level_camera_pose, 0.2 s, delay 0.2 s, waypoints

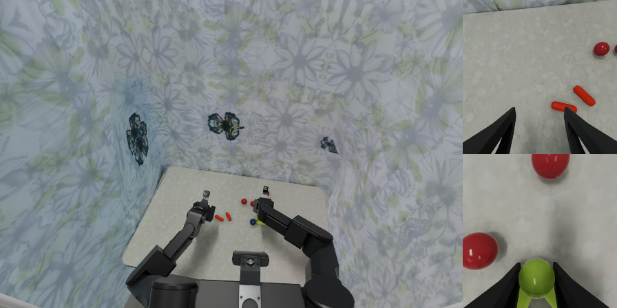R 178 1143 652, 7 93 36, 98 0 -18, 33. L -111 1042 601, 21 71 67, 95 0 -31, 51. Camera 1162, 0 73 68, 100 -1 0
R544786413507593536598500482033 L472760400521571567595500469051

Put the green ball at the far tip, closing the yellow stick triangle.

R544784414507593537598500482028 L472760400522571567595500469051
